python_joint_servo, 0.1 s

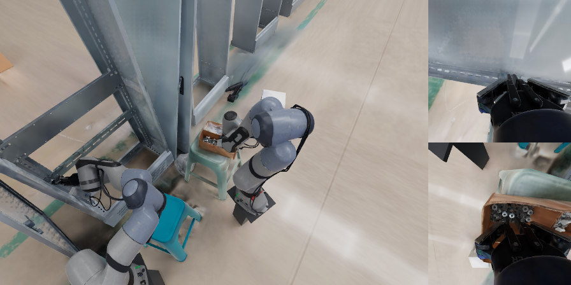R joints 4 -15 -27 -173 -33 161 57, 306 -475 59, 5 -8 -100, 74 67 -1, 24. L joints 106 -80 -108 -123 47 162 -58, 645 507 122, 50 86 -11, -5 16 99, 11. Camera -227 20 1208, 44 -31 -84, -58 -82 0
right.servo_j([0.073, -0.270, -0.474, -3.013, -0.581, 2.812, 0.997])
right.gripper.move(0.024)
left.servo_j([1.852, -1.393, -1.878, -2.140, 0.828, 2.828, -1.018])
left.gripper.move(0.011)

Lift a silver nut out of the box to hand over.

right.servo_j([0.076, -0.311, -0.472, -3.039, -0.575, 2.793, 0.995])
right.gripper.move(0.023)
left.servo_j([1.857, -1.395, -1.876, -2.134, 0.831, 2.828, -1.017])
left.gripper.move(0.000)
